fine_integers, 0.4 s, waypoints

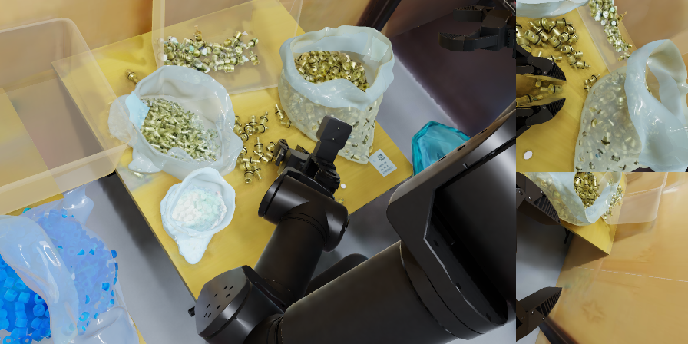R 376 -450 192, 77 29 -56, 36 -93 1, 94. L 326 -30 34, 62 -46 -64, -70 -70 -17, 29. Camera 51 522 884, 26 -46 -85, -56 -79 25
37583,-45022,19172,-25969,-4887,-13766,9440,32576,-2997,3368,24466,-11324,12420,2857

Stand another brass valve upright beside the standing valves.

37583,-45022,19171,-25969,-4887,-13766,9440,32699,-2960,2336,24443,-11334,12439,2969
